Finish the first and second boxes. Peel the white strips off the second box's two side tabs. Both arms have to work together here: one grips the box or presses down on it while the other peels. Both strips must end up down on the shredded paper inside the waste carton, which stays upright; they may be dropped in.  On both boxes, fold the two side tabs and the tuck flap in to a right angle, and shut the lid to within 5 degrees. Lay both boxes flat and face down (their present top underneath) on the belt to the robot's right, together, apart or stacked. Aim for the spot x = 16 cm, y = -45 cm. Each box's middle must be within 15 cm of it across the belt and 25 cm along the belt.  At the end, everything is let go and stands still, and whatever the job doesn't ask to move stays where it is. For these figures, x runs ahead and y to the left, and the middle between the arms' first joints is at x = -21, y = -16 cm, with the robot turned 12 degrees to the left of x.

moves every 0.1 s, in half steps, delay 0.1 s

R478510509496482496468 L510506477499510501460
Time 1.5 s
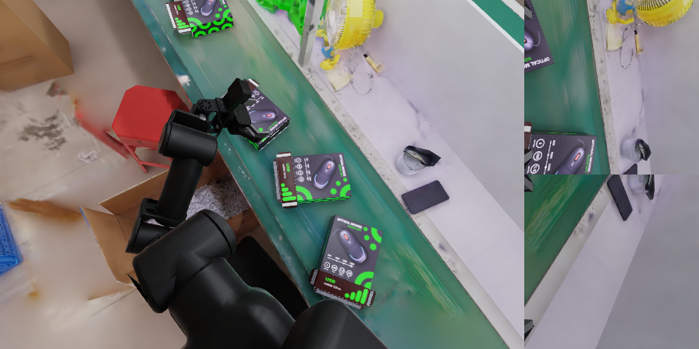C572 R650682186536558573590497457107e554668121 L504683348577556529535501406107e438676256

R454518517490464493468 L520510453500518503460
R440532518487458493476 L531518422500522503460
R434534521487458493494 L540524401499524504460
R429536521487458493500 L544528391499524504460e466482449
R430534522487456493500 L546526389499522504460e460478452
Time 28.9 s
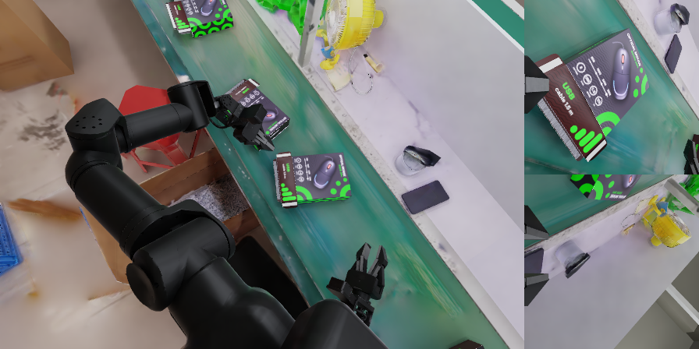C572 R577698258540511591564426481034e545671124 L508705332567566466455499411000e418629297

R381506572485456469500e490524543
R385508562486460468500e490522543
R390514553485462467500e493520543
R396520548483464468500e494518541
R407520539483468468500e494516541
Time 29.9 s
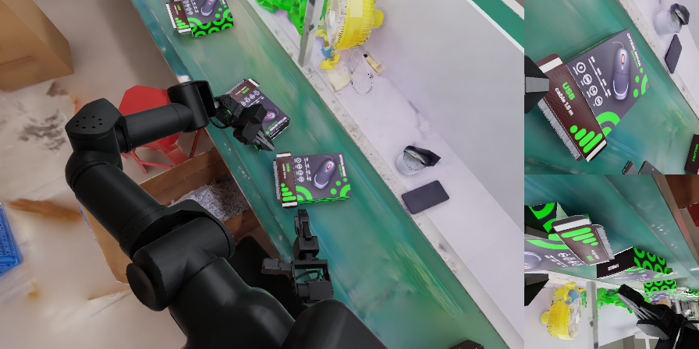C572 R529707281493533594507406533034e541679143 L508705332567566466455499411000e418629297

R476510508494492486500e499504516
R487504505496496493500e500502508
R494500503e499500504
hold
hold
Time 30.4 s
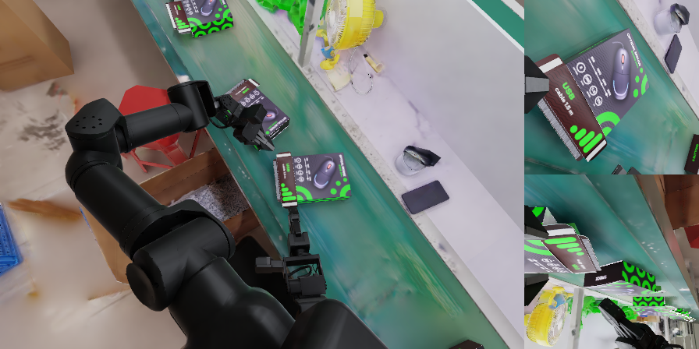C572 R524709282491538592496407537034e541680146 L508705332567566466455499411000e418629297

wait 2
R501516501 L508500486
R503534503 L516500471
R502542507 L519500465501502501500
R503540511e519506521 L519502465
R502536521e522506529 L521500465
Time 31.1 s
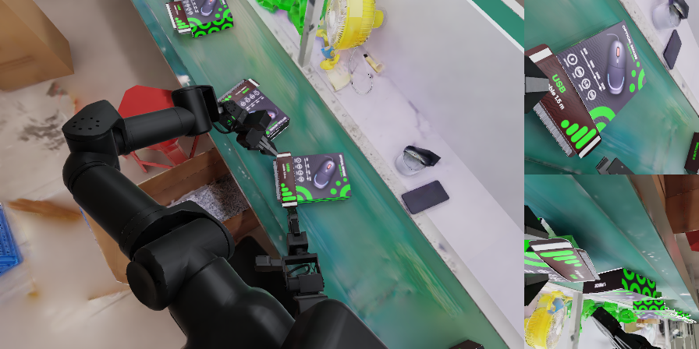C572 R524716283491537592497407537034e541681148 L511705326567566466455500411000e417629296

R498532528 L520502464
R495520531 L519500465501502501500
R497512530 L519500465
R498504523501500501486e519504526 L521500465
R499498516501500501486e525502520 L519502465500502500500
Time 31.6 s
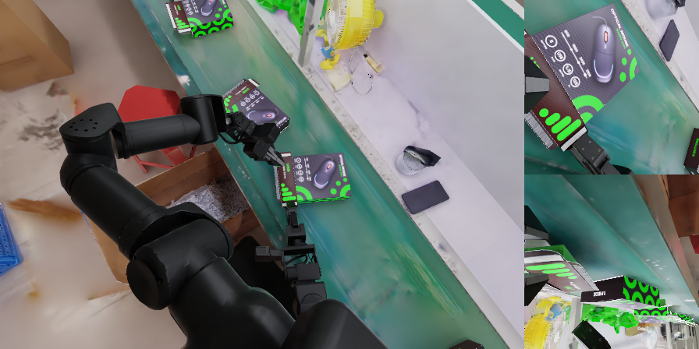C572 R524722290492538592497407537032e543682155 L516705318566567466454500411000e416629295

R499494507501500499479 L517504464
R499490501500500500486 L520504464
R500490500500500500484 L520504464500502503500
R500492500500500500491e521500503 L520502464
R505498491503498500500e534498496 L521500465500504500500e503510500
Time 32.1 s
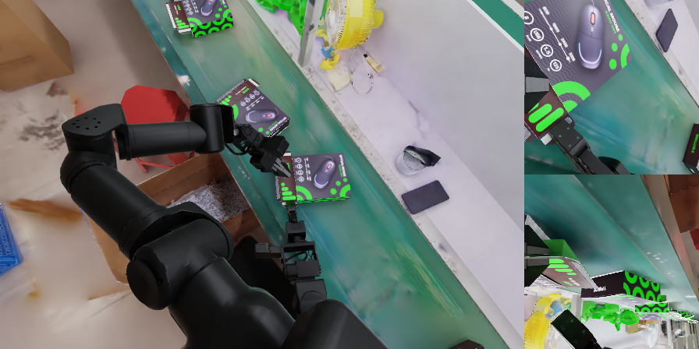C572 R524720291492537593497407537004e547682157 L521706309565568465453500412000e417629296

R512498484507494498500 L520502464e504512498
R530500468508496500500 L521502465
R545500455509496503497 L521502465501502501500
R552502447507496501497 L521502465
R552500447507498501497 L521502465
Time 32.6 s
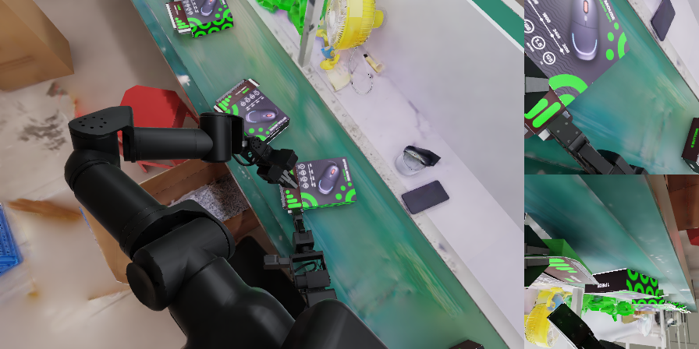C572 R530720284488531594496405531004e556680150 L526707300564568465452500413000e418630297

R550500446507498501497 L521506465
R550500446507496501497 L521506465500502500500
R552502447507496501497 L521506465
R552500447508498500497 L523506467500502500500
R552500447508498500497 L521508468
